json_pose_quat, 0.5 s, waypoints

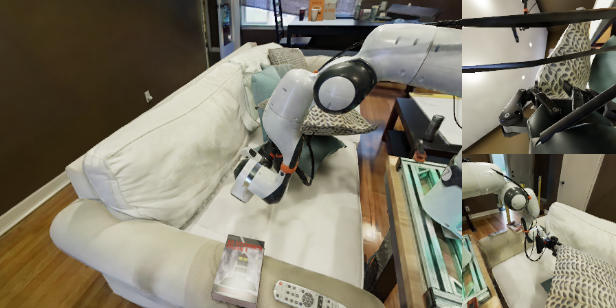R 491 -280 464, -26 -87 42, -12 -40 -91, 66. Camera 336 594 961, 34 -74 -58, -92 -39 -4
{"arm": {"position": [0.491, -0.280, 0.464], "rotation": [0.121, -0.080, -0.534, 0.833], "gripper": 0.066}}

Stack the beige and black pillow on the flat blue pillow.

{"arm": {"position": [0.487, -0.281, 0.464], "rotation": [0.114, -0.092, -0.531, 0.835], "gripper": 0.039}}
